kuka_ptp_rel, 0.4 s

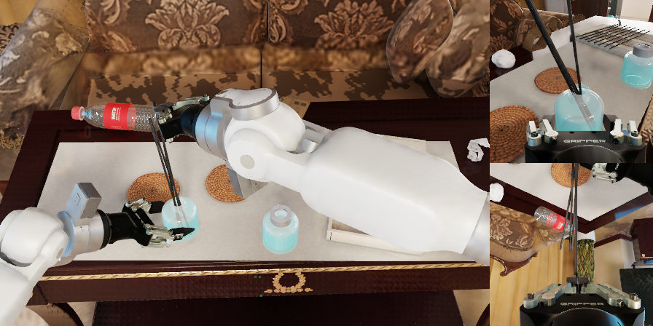R joints 46 70 -67 82 -62 25 -22, 690 158 300, 70 58 -42, -64 77 1, 2. L joints 6 -40 29 -77 -51 24 36, 673 143 34, 51 -70 -50, -81 -58 0, 68. Camera 8 -3 886, 69 2 -72, 1 -100 -2

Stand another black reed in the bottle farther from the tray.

R: PTP_REL {A1 -0.56, A2 -0.40, A3 -0.60, A4 1.03, A5 -0.40, A6 -1.18, A7 -0.19}
R: GRIP(0.0)
L: GRIP(57.8)
